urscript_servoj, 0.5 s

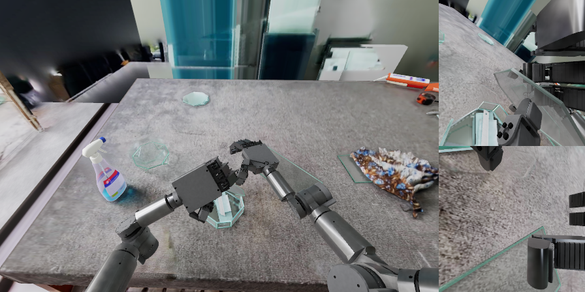R joints -70 118 -86 50 131 -19 23, 608 -85 50, 10 36 -93, -99 16 -4, 123, tips -60 -29 152, -101 -167 146, -77 -188 143, -6 -91 65. L joints -90 -108 -93 69 -99 -76 -14, 465 4 164, 64 -18 -74, 54 -59 61, 0, tips -59 100 108, -55 109 108, -23 105 99, -11 105 32. Torso joints 55. Base. Camera 58 1 696, 73 0 -69, 0 -100 -1
servoj([-1.2143, 2.0606, -1.5052, 0.8700, 2.2896, -0.3330, 0.4055]) # right
rq_move(3) # right
set_thumb([-0.060, -0.029, 0.152]) # right
set_index([-0.101, -0.167, 0.146]) # right
set_middle([-0.077, -0.188, 0.143]) # right
set_ring([-0.006, -0.091, 0.065]) # right
servoj([-1.5703, -1.8884, -1.6235, 1.2074, -1.7269, -1.3279, -0.2373]) # left
rq_move(255) # left
set_thumb([-0.059, 0.100, 0.108]) # left
set_index([-0.055, 0.109, 0.108]) # left
set_middle([-0.023, 0.105, 0.099]) # left
set_ring([-0.011, 0.105, 0.032]) # left
set_torso([0.055])
set_base([0.000, 0.000, 0.0000])

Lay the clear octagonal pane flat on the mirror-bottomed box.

rq_move(0) # right
set_ring([-0.006, -0.090, 0.065]) # right
servoj([-1.6131, -1.8753, -1.6234, 1.1227, -1.7168, -1.3421, -0.1825]) # left
set_thumb([-0.059, 0.099, 0.109]) # left
set_index([-0.055, 0.109, 0.109]) # left
set_middle([-0.023, 0.105, 0.098]) # left
